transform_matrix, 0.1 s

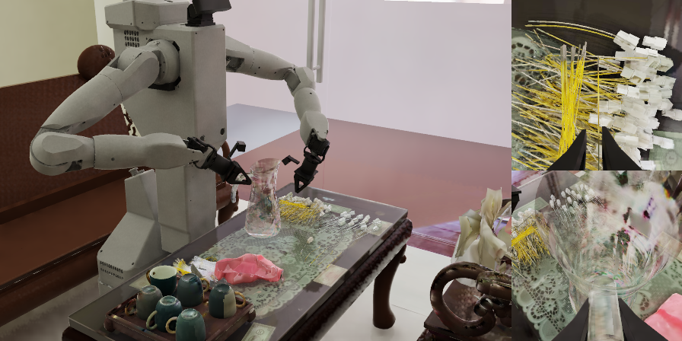R 367 -104 246, 57 60 -57, 73 -69 0, 19. L 356 255 94, -38 -5 -92, -12 99 0, 13. Camera 1363 -1508 912, -53 77 -34, 82 57 0
right matrix: 0.388 0.726 0.569 0.367 0.413 -0.688 0.597 -0.104 0.824 0.004 -0.566 0.246; gripper: 0.019
left matrix: -0.918 -0.121 -0.379 0.356 -0.111 0.993 -0.048 0.255 0.382 -0.002 -0.924 0.094; gripper: 0.013

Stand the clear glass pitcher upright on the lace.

right matrix: 0.357 0.777 0.519 0.355 0.428 -0.630 0.648 -0.089 0.830 -0.009 -0.557 0.231; gripper: 0.000
left gripper: 0.014
